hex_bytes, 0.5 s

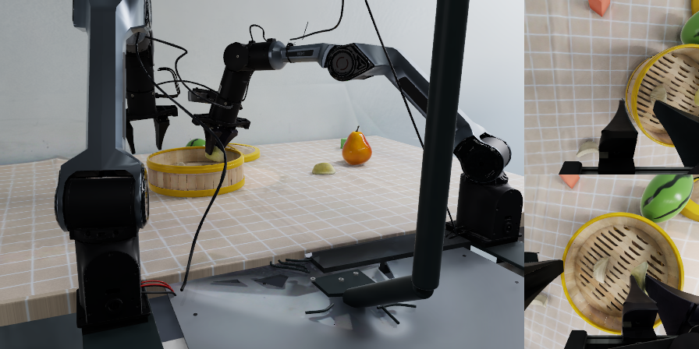R -112 219 1058, -31 94 14, 76 16 63, 19. L -251 195 988, -4 97 25, 90 -7 43, 49. Camera 293, 0 25 97, 100 0 0

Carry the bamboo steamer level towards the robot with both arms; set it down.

7ED8048087F77FB8058088008008008008008007F0
